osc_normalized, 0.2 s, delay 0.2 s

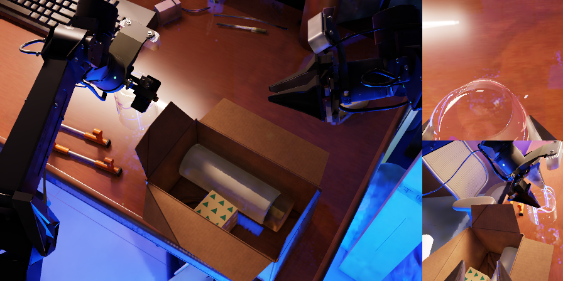R 452 -71 253, 1 96 -26, 92 -11 -37, 25. L 566 174 108, 38 -24 -89, -54 -84 0, 74. Camera -5 6 874, 52 3 -86, 2 -100 -2

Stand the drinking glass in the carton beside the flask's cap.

[0.044, -0.062, -0.103, 0.061, 0.219, -0.082, 0.44, 0.000, 0.000, 0.000, 0.000, 0.000, 0.000, 0.26]
